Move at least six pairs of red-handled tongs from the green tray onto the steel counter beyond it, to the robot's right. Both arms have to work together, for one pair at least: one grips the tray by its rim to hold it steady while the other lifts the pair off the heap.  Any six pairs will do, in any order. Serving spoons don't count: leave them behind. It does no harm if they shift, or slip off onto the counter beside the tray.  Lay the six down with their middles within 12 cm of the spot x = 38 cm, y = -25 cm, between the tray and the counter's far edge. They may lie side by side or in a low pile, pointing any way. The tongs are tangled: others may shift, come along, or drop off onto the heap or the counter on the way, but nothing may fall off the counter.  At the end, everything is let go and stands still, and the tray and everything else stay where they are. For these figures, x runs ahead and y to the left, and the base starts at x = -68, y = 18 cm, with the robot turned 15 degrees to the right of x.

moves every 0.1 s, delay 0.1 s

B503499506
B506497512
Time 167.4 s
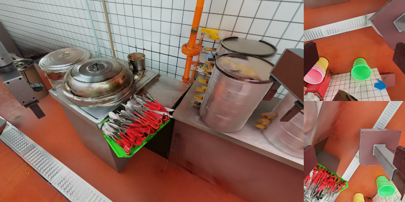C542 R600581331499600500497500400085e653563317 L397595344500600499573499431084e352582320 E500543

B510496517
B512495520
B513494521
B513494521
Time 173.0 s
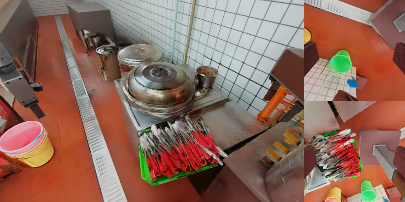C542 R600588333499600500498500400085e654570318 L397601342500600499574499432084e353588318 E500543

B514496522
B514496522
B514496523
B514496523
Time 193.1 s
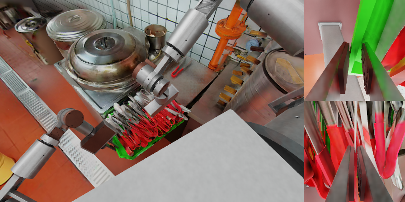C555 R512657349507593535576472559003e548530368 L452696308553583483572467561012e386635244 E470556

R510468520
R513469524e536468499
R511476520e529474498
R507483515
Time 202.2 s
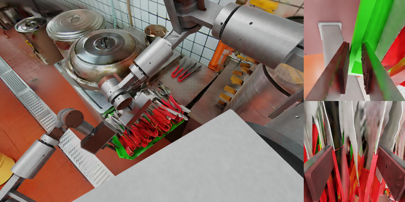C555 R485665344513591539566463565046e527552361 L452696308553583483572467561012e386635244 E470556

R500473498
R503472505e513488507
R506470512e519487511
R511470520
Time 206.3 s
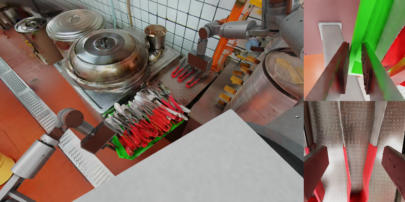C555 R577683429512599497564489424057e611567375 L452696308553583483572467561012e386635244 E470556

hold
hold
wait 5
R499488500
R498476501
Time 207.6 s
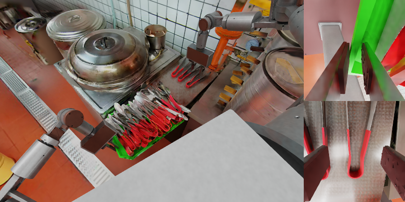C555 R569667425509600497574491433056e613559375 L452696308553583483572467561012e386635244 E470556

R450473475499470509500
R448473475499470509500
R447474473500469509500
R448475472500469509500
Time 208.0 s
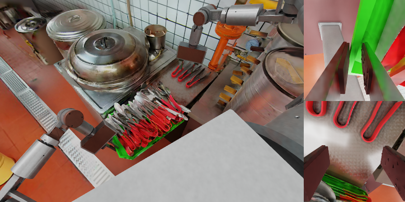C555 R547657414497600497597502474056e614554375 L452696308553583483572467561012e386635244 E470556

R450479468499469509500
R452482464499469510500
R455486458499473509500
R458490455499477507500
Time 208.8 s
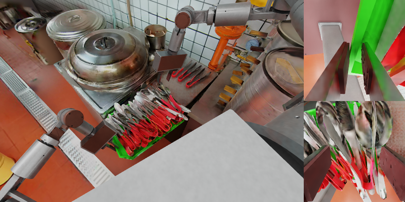C555 R510647378480597485584525549051e603554377 L452696308553583483572467561012e386635244 E470556

R468502444500479506500
R469502445499479506500
R468503444499479506495
R468503444499479506495e464505503
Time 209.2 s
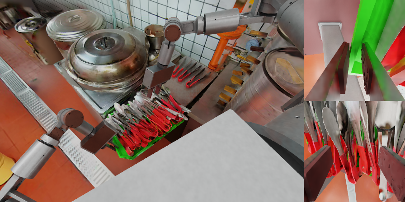C555 R496648354476595478562532571048e592557379 L452696308553583483572467561012e386635244 E470556

R470508450499485504500e462505501
R471513456500491502500
R478512469500496501500
R485511479
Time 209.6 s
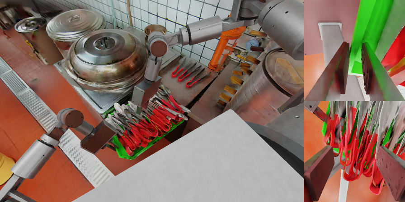C555 R484652335476593473548535580046e579559379 L452696308553583483572467561012e386635244 E470556

R493506490
R498501496
hold
hold
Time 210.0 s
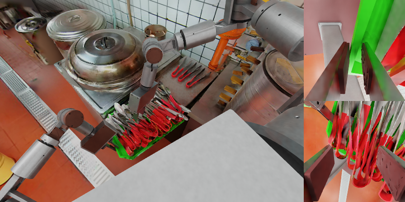C555 R482653333476593473548535580046e574561379 L453696308553583483572467561012e386635244 E470556

R498510498500499500486
R496520496500499501486
R496523495500500500482
R496524495500500500485
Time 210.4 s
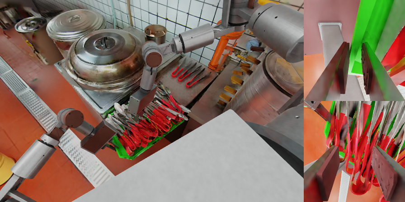C555 R481659332476593473548535580030e573564379 L453696308553583483572467561012e386635244 E470556

R496518495500499500493
R498513496
R498511496
R497511496
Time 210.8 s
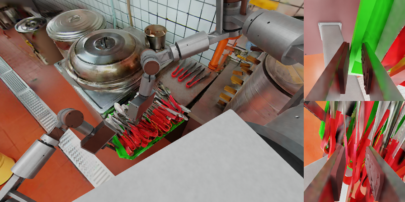C555 R480666330476593473547535581020e570569378 L452696308553583483572467561012e386635244 E470556

R497510496
R497511497
R499506498500500500480
R500502499500500500480
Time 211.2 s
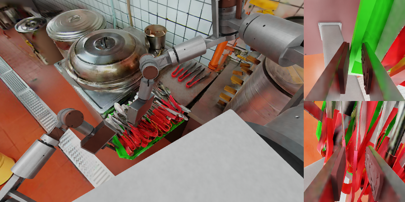C555 R479670329476593473547535581012e569571377 L452696308553583483572467561012e386635244 E470556

hold
hold
hold
hold
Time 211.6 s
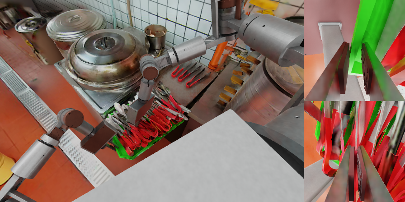C555 R479671329476593473548535580003e569571377 L452696308553583483572467561012e386635244 E470556

R501490501
R502482502
R503477503
R504475506
R504474508
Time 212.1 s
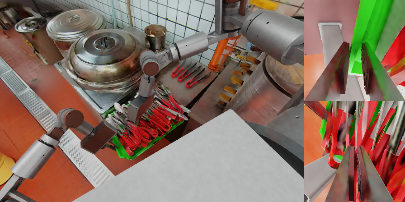C555 R480664330477593473547535581003e570568378 L452696308553583483572467561012e386635244 E470556

R505472510
R506469515
R508466519
R507475516
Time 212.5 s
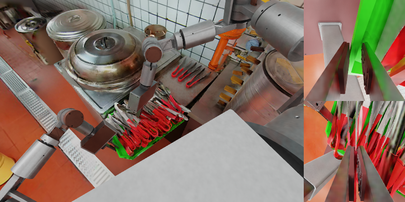C555 R483650336477593473547535581003e576560379 L452696308553583483572467561012e386635244 E470556

R504483511
R502491505
R501498502
R500499500
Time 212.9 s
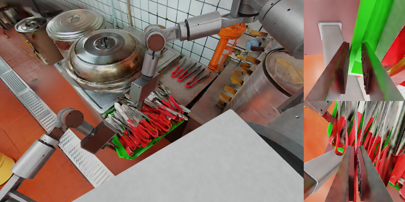C555 R484645339477593473547535581003e579556379 L452696308553583483572467561012e386635244 E470556

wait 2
R505500509
R510500517502501499498
R518500530504503498498
R524500541505503497498
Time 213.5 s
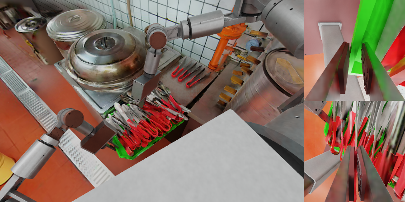C555 R487645343477594474548534581003e582556379 L453696308553583483572467561012e386635244 E470556

R529500550505503496498
R531500554506503496498
R532500555507504497498
R532499555506504497498
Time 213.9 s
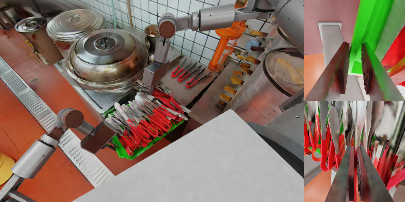C555 R499645364481597483552524582003e592552379 L453696308553583483572467561012e386635244 E470556

R533500553506504496498
R533501553506504496498
R535504551507503496498
R539506550507504496498
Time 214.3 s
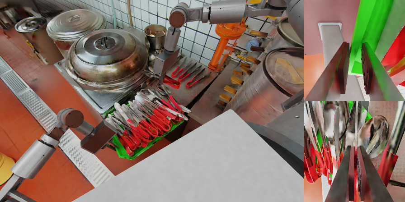C555 R516646390487599495557512581003e602550377 L453696308553583483572467561012e386635244 E470556

R540508546509505495498
R543510546511506494498
R545512543511505494498
R546514541511505494498
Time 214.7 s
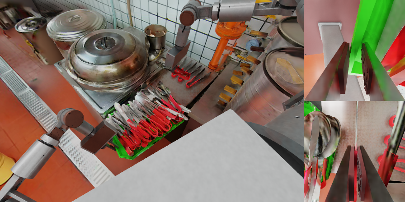C555 R531650407494599508562497578003e609549376 L453696308553583483572467561012e386635244 E470556

R546515540511506494498
R547515540511506493498
R547515539511505493498
R547515539511505494498
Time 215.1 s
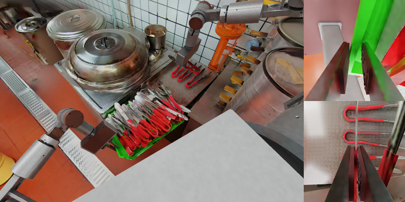C555 R554656427507596528567475570003e615550374 L453696308553583483572467561012e386635244 E470556

R546518539511506494498
R544519537512506493498
R537524532507503496498e498509501
R530528527
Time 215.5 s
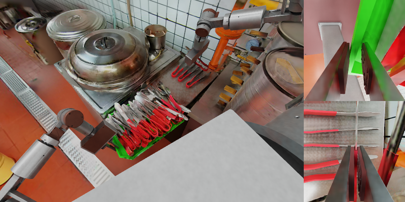C555 R573664443517590541569460560003e617553373 L453696308553583483572467561012e386635244 E470556

R523529521
R518529515
R510523509
R504516503
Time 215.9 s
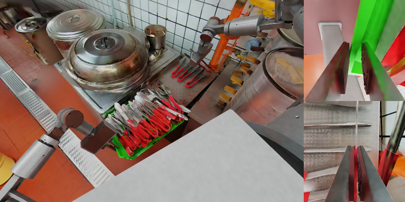C555 R581675450517590540569460560003e617559374 L452696308553583483572467561012e386635244 E470556

R501514501
R500514500
R499508500500500500514
R499502500500501500511
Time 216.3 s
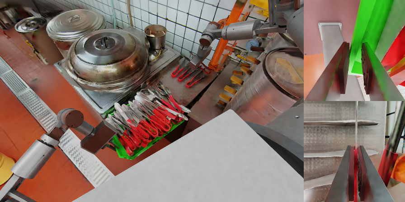C555 R581681451517590541569460560010e615562374 L452696308553583483572467561012e386635244 E470556

hold
hold
hold
hold
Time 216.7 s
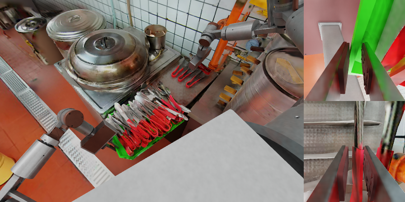C555 R581681451517590540569460560014e615562374 L452696308553583483572467561012e386635244 E470556

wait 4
R498488497
R497477493
R491468488
R486463482
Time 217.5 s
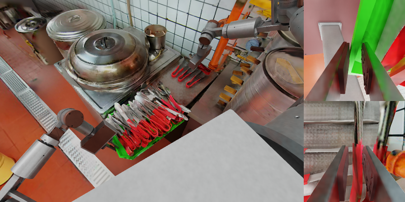C555 R579674446517590539570461560014e616558374 L452696308553583483572467561012e386635244 E470556

R471468474499498502500
R459474468498497503500
R454477464497497503500
R454479464497498502500
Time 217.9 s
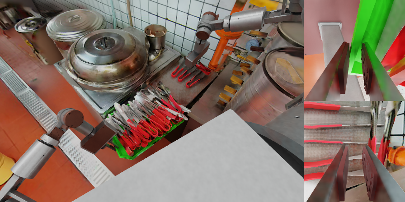C555 R567663436514591538569464562014e617551373 L452696308553583483572467561012e386635244 E470556

R454479464497498502500
R452479463497497503500
R453481462498497503500
R453481460498497503500
